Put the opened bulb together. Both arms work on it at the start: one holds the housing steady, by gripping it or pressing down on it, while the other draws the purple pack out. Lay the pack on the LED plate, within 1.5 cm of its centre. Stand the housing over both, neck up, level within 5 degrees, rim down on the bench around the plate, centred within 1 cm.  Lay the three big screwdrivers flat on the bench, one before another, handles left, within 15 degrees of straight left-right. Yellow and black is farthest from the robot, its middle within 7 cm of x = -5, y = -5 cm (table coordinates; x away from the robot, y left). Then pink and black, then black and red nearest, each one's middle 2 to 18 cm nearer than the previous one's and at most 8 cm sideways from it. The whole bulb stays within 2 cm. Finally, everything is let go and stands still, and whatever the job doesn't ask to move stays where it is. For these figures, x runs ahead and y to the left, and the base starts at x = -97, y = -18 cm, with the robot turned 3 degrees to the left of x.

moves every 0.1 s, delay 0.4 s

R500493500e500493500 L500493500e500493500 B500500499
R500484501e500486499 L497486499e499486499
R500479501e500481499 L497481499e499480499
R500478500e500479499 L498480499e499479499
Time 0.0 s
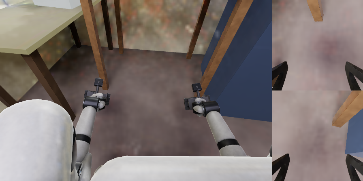C545 R590655383515567572598479499089e577599267 L446649389486565575598522499089e457598271

R500476501e500478499 L499479499e499478499
R500477500e500478499 L499479499e499478499
R500477500e500478499 L498478499e500478499
R500477500e500478499 L498478499e500478499
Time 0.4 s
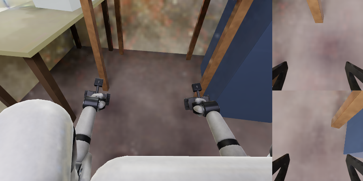C545 R590655383515567572598479499089e577600267 L446649389486565575598522499090e457599271

R500478500e500479499 L499479499e499478499
R500478500e500479499 L499479499e499478500
R500478500e500479499 L498479499e499478500
R500478500e500478500 L498479499e500478500
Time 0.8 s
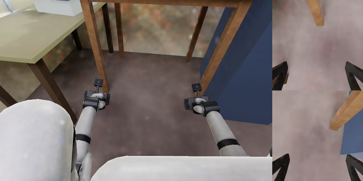C545 R590655383515567572598479499089e577600267 L446649389486565575598522499090e457599271

R500478500e500478500 L498478499e500478500
R500478500e500479500 L499478499e499478500
R500478500e500479500 L499479499e499478500
R500478500e500479500 L498479499e500478500
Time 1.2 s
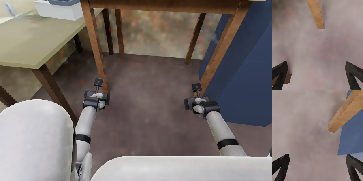C545 R590655383515567572598479499089e577600267 L446649389486565575598522499090e457599271

R500478500e500479500 L498479499e500478500
R500478500e500479500 L498479499e499478500
R500478500e500479500 L499479499e499478500
R500479500e500478500 L499479499e500478500
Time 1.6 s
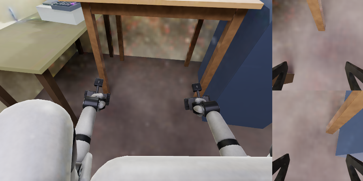C545 R590655383515567572598479499089e577600267 L446649389486565575598522499089e457599271

R500478500e500478500 L498479499e500478500
R500478500e500478500 L498478499e499478500
R500478500e500479500 L499478500e499478500
R500478500e500479500 L498479499e499478500
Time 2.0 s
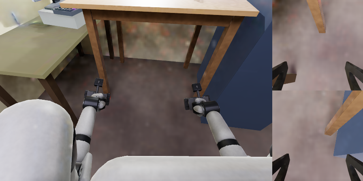C545 R590655383515567572598479499089e577600267 L446649389486565575598522499089e457599271

R500478500e500479500 L498479499e499479500
R500478500e500478500 L498479499e500478500
R500478500e500478500 L498479499e500478500
R500478500e500478500 L499479499e499478500
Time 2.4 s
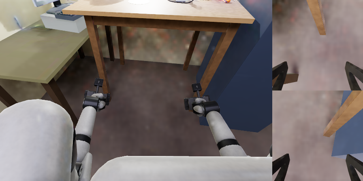C545 R590655383515567572598479499089e577600267 L446649389486565575598522499089e457599271

R500478500e500479500 L499479499e499478500
R500478500e500479500 L498478499e499479500
R500478500e500478500 L498478499e500479500
R500478500e500478500 L499479499e500478500
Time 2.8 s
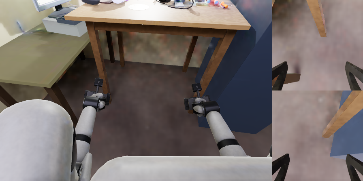C545 R590655383515567572598479499089e577600267 L446649389486565575598522499089e457599271

R500478500e500478500 L499479499e499478500
R500478500e500478500 L498479499e499478500
R500479500e500479500 L498479499e499478500
R500478500e500479500 L498479499e499478500
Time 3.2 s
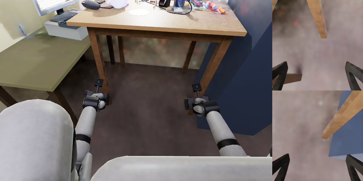C545 R590655383515567572598479499089e577600267 L446649389486565575598522499089e457599271

R500478500e500479500 L498479499e500478500
R500478500e500478500 L499478500e500478500
R500478500e500478500 L499478500e500478500
R500478500e500478500 L498478499e499478499
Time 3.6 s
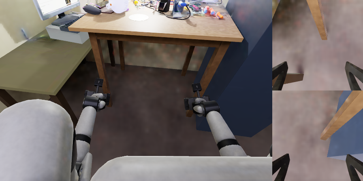C545 R590655383515567572598479499089e577600267 L446649389486565575598522499089e457599271

R500478500e500479500 L499479499e499479499
R500479500e500479500 L498479499e499479500
R500478501e500478500 L498479499e499478499
R500478500e500478500 L498479499e500478499
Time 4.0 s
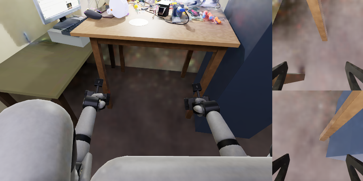C545 R590655383515567572598479499089e577600267 L446649389486565575598522499089e457599271

R500478500e500478500 L498479499e500478499
R500478500e500478500 L499479499e499478499
R500478500e500478500 L499479499e499478499
R500479500e500478500 L498479499e499478499
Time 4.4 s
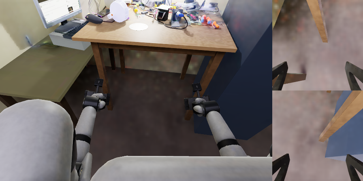C545 R590655383515567572598479499089e577600267 L446649389486565575598522499089e457599271

R500479500e500479500 L498479499e499478499
R500478500e500479500 L498478499e499479499
R500478500e500478500 L499479499e500478499
R500478500e500478500 L499479499e500478500
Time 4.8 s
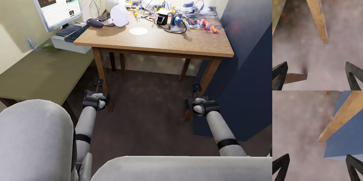C545 R590655383515567572598479499089e577600267 L446649389486565575598522499089e457599271

R500478500e500478500 L498478499e499478500
R500479500e500479500 L498479499e499478499
R500479500e500479500 L498479499e499478500
R500478500e500478500 L498479499e500478500
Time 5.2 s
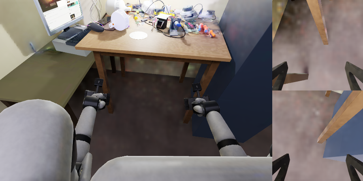C545 R590655383515567572598479499089e577600267 L446649389486565575598522499089e457599271

R500478500e500478500 L498479499e500478499
R500484500e500484500 L499484499e499484500
R500491500e500492500 L499491499e499491500
R500497500e500497500 L498498499e500496500
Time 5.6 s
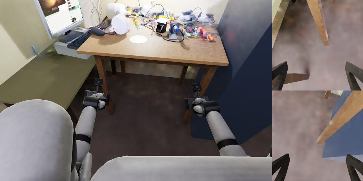C545 R590655383515567572598479499089e577600267 L446649389486565575598522499089e457599271

R500498500e500498500 Le500498500
Re500498500 Le500498500
Re500498500 L498499499e500498500
hold
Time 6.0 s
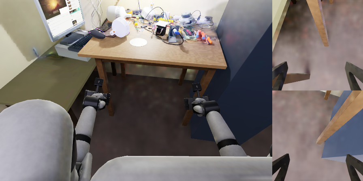C545 R590655383515567572598479499089e577599267 L446649389486565575598522499089e457598271

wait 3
R500492500e500492500 L500492500e500492500
R500485500e500485500 L500485500e500485500
R500480500e500480500 L500480500e500480500
R500479500e500479500 L500479500e500479500
R500478500e500478500 L500479500e500478500
R500478500e500478500 L500479500e500478500
R500478500e500478500 L500479500e500478500
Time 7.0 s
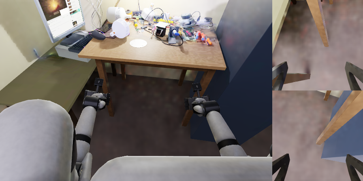C545 R590655383515567573598479500089e577600267 L446649389486565575598522499089e457599271

R500479500e500478500 L500479500e500479500
R500479500e500478500 L500479500e500479500
R500479500e500478500 L500479499e500479500
R500479500e500478500 L499479499e500478500
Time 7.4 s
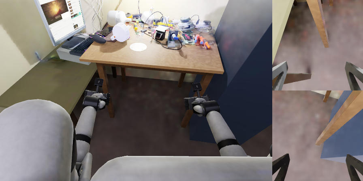C545 R590655383515567573598479500089e577600267 L446649389486565575598522499089e457599271

R500479500e500478500 L499478500e500478500
R500479500e500478500 L500478501e500478500
R500479499e500479500 L500478500e500478500
R500480499e500479500 L500479500e500479500
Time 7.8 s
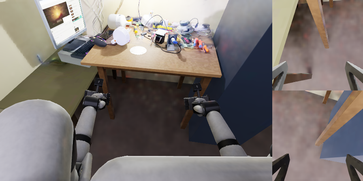C545 R590655383515567573598479500089e577600267 L446649389486565575598522499089e457599271

R500479500e500478500 L500479500e500478500
R500478500e500478500 L500479500e500478500
R500479500e500478500 L500479499e500478500
R500479500e500478500 L500478500e500479500
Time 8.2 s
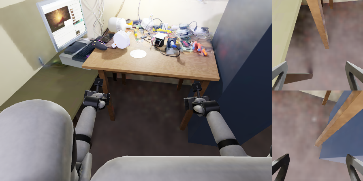C545 R590655383515567573598479500089e577600267 L446649389486565575598522499089e457599271

R500479500e500478500 L500479500e500478500
R500480499e500478500 L500479500e500478500
R500480499e500478500 L499479499e500478500
R500479499e500479500 L500478500e500479500
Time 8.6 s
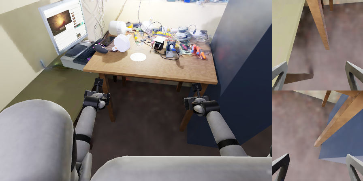C545 R590655383515567573598479500089e577600267 L446649389486565575598522499089e457599271

R500479500e500479500 L500479500e500479500
R500481500e500480500 L500481500e500480500
R500488500e499487500 L500487500e500487500
R500495499e499494500 L500494500e500494500
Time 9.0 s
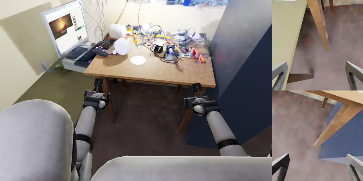C545 R590655383515567573598479500089e577600267 L446649389486565575598522499089e457599271

Re500498500 Le500498500
Re500499500 Le500499500
Re500499500 Le500499500
hold
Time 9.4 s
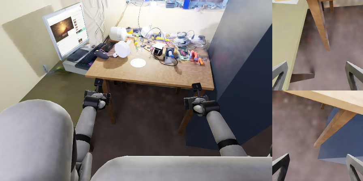C545 R590654384515567573598479500089e577600267 L446649389486565575598522499089e456599271

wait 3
L502497501501501500500e498499500
L508491506503505501500e494497500
L518484511506510502500e487494500
L531477515509516503500e480490501
L540472514510520503500e474486501
L546473506510523503500e469482500
L551478495509526502500e465477499
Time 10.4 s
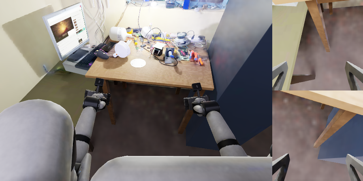C545 R590654383515567573598479500089e577600267 L449647390490562578597524494089e453598271

L553486481507528501500e462472498
L549493466505528500500e461467497
L542500450501527498500e460461495
L530506436497526496500e461456494
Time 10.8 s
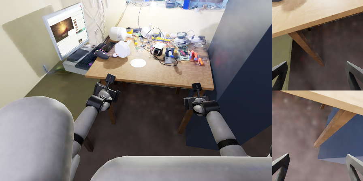C545 R590654383515567573598479500089e577600267 L470637393515550585590529467089e443591270

L516508425494523495500e463451492
L500507418491518494500e466446489
L486502415489512493500e470443487
L473496418488507492500e475440485
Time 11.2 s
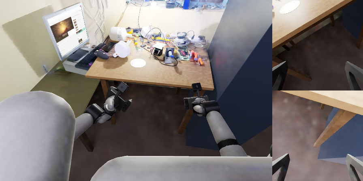C545 R590654384515567573598479500089e577600267 L491638368554546571569525432089e426575268

L464488423487501492500e481439484
L459480431488496493500e486439482
L458473441490492493500e492442481
L458471450491489494500e497446481
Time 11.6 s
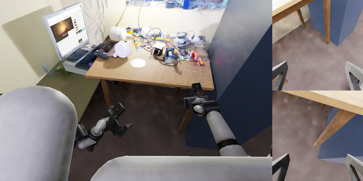C545 R590654384515567573598479500089e577600267 L487639332570548553559504419089e416553263

L460469458493487495500e501450482
L464468466495486496500e505455483
L468471474497486497500e506462485
L474474483499488498500e507470487
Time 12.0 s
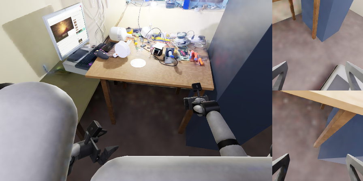C545 R590654384515567573598479500089e577600267 L470630308569548554567485428089e412532256

L482479490500491499500e506477491
L490487495500495500500e503486495
L496493499e501493498
L499497500
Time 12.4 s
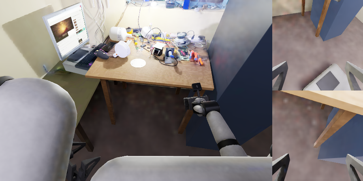C545 R590654384515567573598479500089e577600267 L459620297560549564579479442089e413519251

L500498501
L500498501
L500498501
L500498501
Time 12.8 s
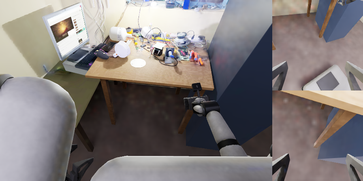C545 R590654384515567573598479500089e577600267 L457618296558549565580479444089e414515249

hold
R494497505501498501500e500498503
R474489517503492504500e500495509
R446478532507484508500e499491518
R419462545510476511500e499486527
R398450546512470513500e498480534
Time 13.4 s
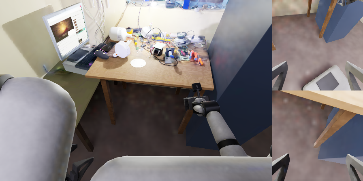C545 R589655384514567573598479500089e577599269 L457618296558549565580479444089e414515249

R379439539513464514500e497475539
R367430524513458513500e495469542
R365427504513453510500e494463543
R371429481513450507500e493458542
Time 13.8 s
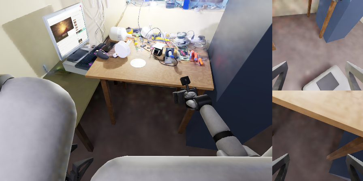C545 R559644398482558579595491529089e577594277 L457618296558549565580479444089e414515249

R384439458511449503500e492454539
R405453440509448498500e491450535
R432468431508449493500e490448530
R460481429508452489500e489447525
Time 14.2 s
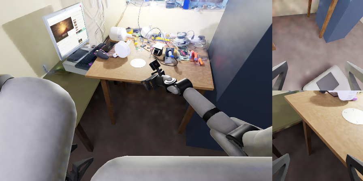C545 R503618399426539555558494582089e576581292 L457618296558549565580479444089e414515249

R485493433507455485500e489447520
R508501442506459482500e488449515
R525503456505464481500e489452510
R536503468505470481500e489457506
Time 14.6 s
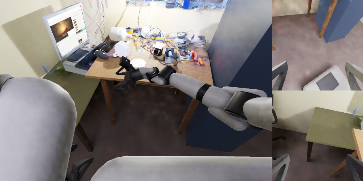C545 R472607370410543495486484598089e572562304 L457618296558549565580479444089e414515249

R540501479505475482500e491463503
R538499487504480485500e492470502
R530497494503486489500e493478501
R518497497502491493500e495487500
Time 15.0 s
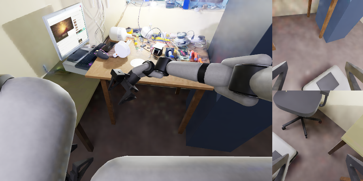C545 R481610348438565456435490576089e568544309 L457618296558549565580479444089e414515249

R505496499501496497500e496494500
R499497499
R499499498
hold
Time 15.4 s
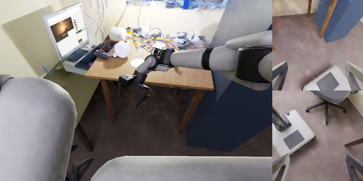C545 R494610345460576448420500560089e566535310 L457618296558549565580479444089e414515249

hold
R499498499
hold
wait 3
B505500500
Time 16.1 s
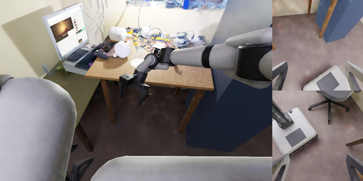C545 R493610344461576448420500560089e566534310 L457618296558549565580479444089e414515249

B510501500
B515501499
B518501499
B519502500
B519502500
B519502499
B519502499
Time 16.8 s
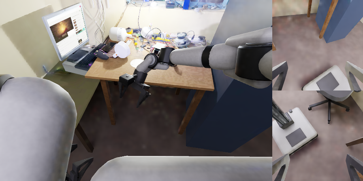C545 R494610344462576447420500559089e565534310 L457618296558549565580479444089e414515249

B520502499
B520502499
B520502499
B519501499
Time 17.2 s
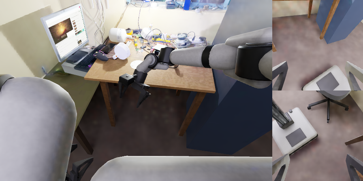C545 R494610344462576447420500559089e565534310 L457618296558549565580479444089e414515249

B519501499
B519501499
B519502499
B519502500
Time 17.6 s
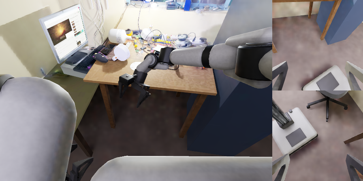C545 R494610344462576447420500559089e565534310 L457618296558549565580479444089e414515249

B519502500
B519502499
B519502499
B520502499
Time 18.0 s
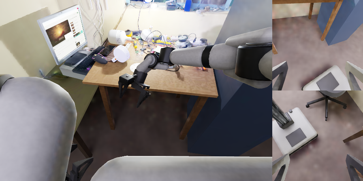C545 R494610344462576447420500559089e566534310 L457618296558549565580479444089e414515249

B520502499
B520502499
B519502499
B519502500
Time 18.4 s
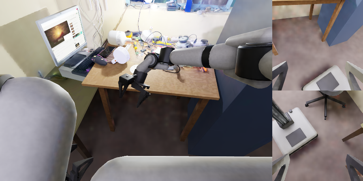C545 R494610344462576447420500559089e565534310 L457618296558549565580479444089e414515249

B519502499
B519501499
B519501499
B519501499
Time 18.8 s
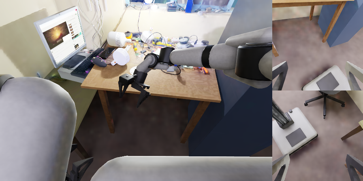C545 R494610344462576447420500559089e566534310 L457618296558549565580479444089e414515249

B519502499
B519502499
B520502500
B520502500
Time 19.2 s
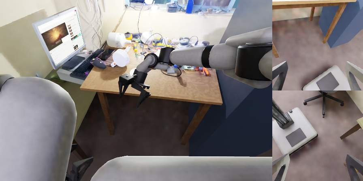C545 R494610344462576447420500559089e565534310 L457618296558549565580479444089e414515249

B520502499
B519502499
B519502499
B519502499
